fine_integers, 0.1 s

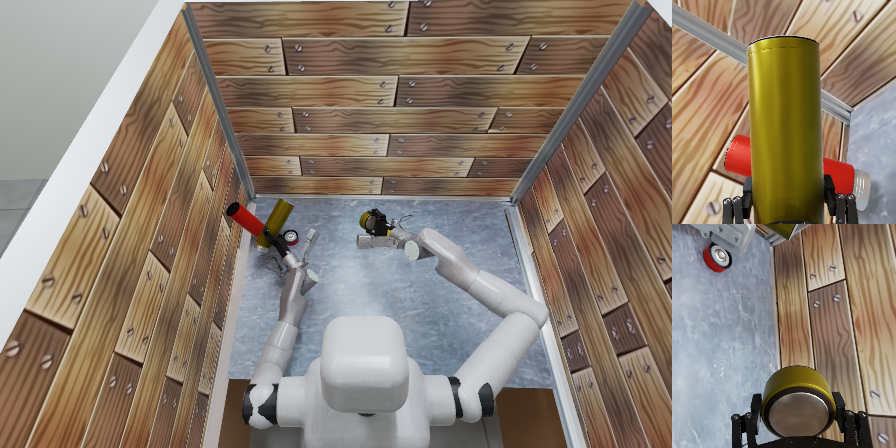R 581 -73 280, 71 51 -48, 60 -8 80, 66. L 632 301 160, 85 53 2, 30 -44 -85, 65. Camera -104 47 1302, 56 0 -83, -3 -100 -2
58098,-7324,28014,15899,19279,14209,6621,63223,30105,15959,-16434,3825,-12256,6519

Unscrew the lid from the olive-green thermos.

58092,-7314,28017,15893,19261,14215,4150,60827,32652,14348,-17664,-903,-13948,4158
